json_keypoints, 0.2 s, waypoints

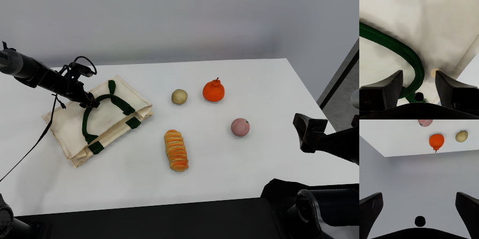R 108 -301 334, 90 -1 -44, 5 100 6, 99. L 467 257 67, 36 -35 -86, 69 72 0, 51. Camera -119 -32 623, 65 -3 -76, -6 -100 0
{"right": {"points": [-0.2, -299.4, 386.9, 104.9, -360.7, 330.5, 110.4, -241.7, 337.9]}, "left": {"points": [423.3, 298.8, 170.6, 491.5, 282.8, 66.9, 442.6, 231.5, 66.9]}}

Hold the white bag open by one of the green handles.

{"left": {"points": [423.5, 295.3, 168.0, 475.8, 264.3, 63.6, 456.1, 243.9, 63.6]}}
